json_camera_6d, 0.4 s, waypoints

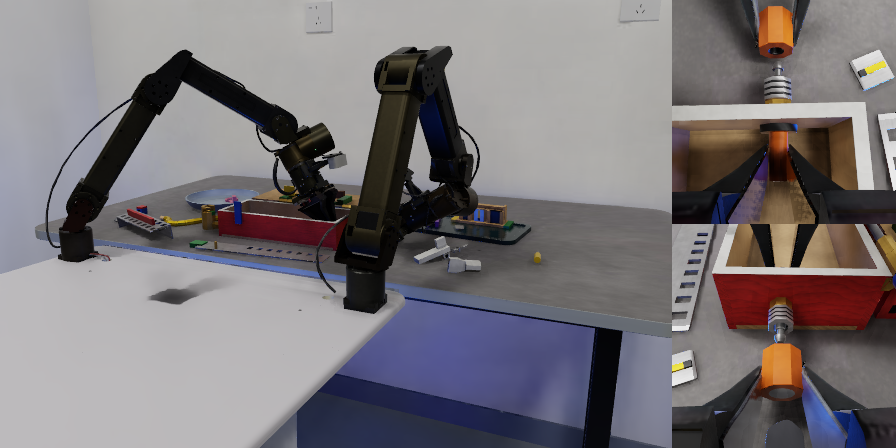R 81 24 1238, -77 41 49, 42 -24 87, 24. L -10 6 1276, 47 88 0, -43 23 -87, 12. Camera 371, -1 -97 -26
{"right": {"position": [0.081, 0.024, 1.238], "rotation": [-0.479, -0.878, -0.011, 0.423, -0.242, 0.873], "gripper": 0.024}, "left": {"position": [-0.010, 0.006, 1.276], "rotation": [0.771, -0.410, -0.487, -0.431, 0.227, -0.873], "gripper": 0.012}}

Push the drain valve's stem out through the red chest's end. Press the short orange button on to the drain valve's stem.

{"right": {"position": [0.070, 0.023, 1.242], "rotation": [-0.476, -0.879, -0.009, 0.424, -0.239, 0.874], "gripper": 0.000}, "left": {"position": [-0.009, 0.006, 1.276], "rotation": [0.771, -0.413, -0.484, -0.427, 0.228, -0.875], "gripper": 0.000}}
